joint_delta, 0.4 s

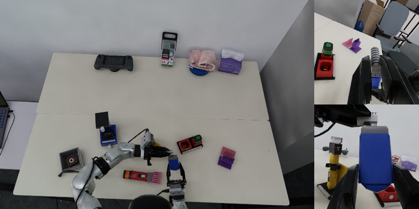R joints -2 -26 41 0 -10 -32 -45, 267 -81 115, 92 17 35, 11 -98 19, 40. L joints -72 49 -66 10 -89 12 -42, 300 -46 186, 2 -100 -10, -91 -6 42, 11. Camera 26 -6 1099, 47 1 -88, 4 -100 1

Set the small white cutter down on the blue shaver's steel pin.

R500512507502489500494460 L494498510492499495506489
